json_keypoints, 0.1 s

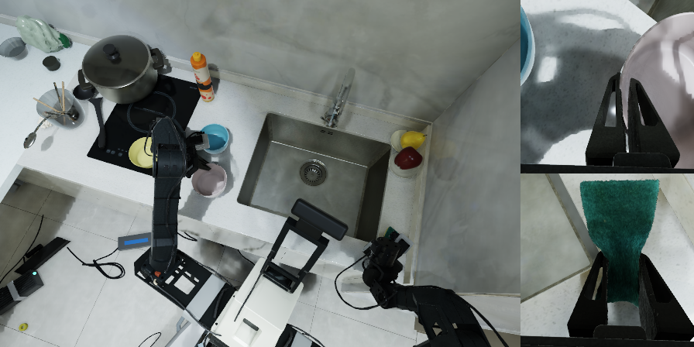R 347 -244 60, 69 -17 -71, -25 -97 -1, 21. L 274 382 80, 31 -58 -75, -70 -67 23, 5. Camera 36 23 1006, 31 19 -93, 53 -85 0
{"right": {"points": [264.6, -222.8, 144.2, 352.2, -223.8, 59.8, 341.9, -263.3, 59.4]}, "left": {"points": [236.7, 451.6, 169.9, 265.7, 373.3, 82.9, 283.0, 389.9, 77.1]}}

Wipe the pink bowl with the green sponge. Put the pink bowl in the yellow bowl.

{"right": {"points": [265.2, -221.8, 146.2, 350.3, -232.2, 61.6, 345.3, -251.6, 61.3]}, "left": {"points": [236.5, 449.8, 171.0, 267.9, 373.3, 83.5, 282.0, 386.8, 79.0]}}
